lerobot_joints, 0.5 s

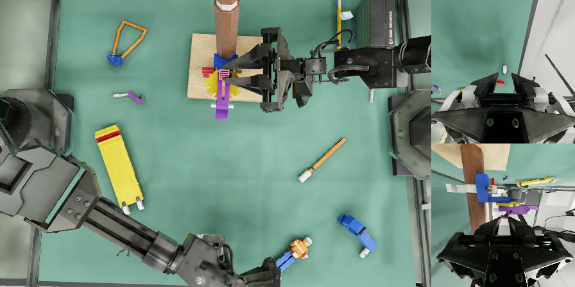R joints -18 5 45 -28 -38 -163, 92 1 163, 3 97 -26, -100 2 -3, 19. L joints -32 47 -32 -8 90 -27, -287 62 51, 2 29 -96, -100 6 0, 34. Camera -154 8 795, 17 3 -98, 1 -100 -3
{"right_j1.pos": -18.2, "right_j2.pos": 4.7, "right_j3.pos": 44.7, "right_j4.pos": -27.8, "right_j5.pos": -38.0, "right_j6.pos": -163.2, "right_grip.pos": 26, "left_j1.pos": -32.3, "left_j2.pos": 47.2, "left_j3.pos": -32.3, "left_j4.pos": -8.0, "left_j5.pos": 90.4, "left_j6.pos": -26.6, "left_grip.pos": 45}

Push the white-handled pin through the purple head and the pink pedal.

{"right_j1.pos": -18.2, "right_j2.pos": 4.7, "right_j3.pos": 44.7, "right_j4.pos": -27.8, "right_j5.pos": -38.0, "right_j6.pos": -163.2, "right_grip.pos": 9, "left_j1.pos": -32.9, "left_j2.pos": 46.5, "left_j3.pos": -26.1, "left_j4.pos": -7.6, "left_j5.pos": 84.7, "left_j6.pos": -26.7, "left_grip.pos": 45}
